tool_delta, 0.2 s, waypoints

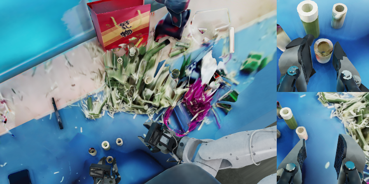R 16 1115 200, -82 40 40, 44 0 90, 40. L -103 1204 111, 8 40 91, 100 0 -9, 23. Camera 1246, 0 96 30, 100 0 0

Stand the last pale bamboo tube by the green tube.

R500500500500500500501 L491499503500499500477
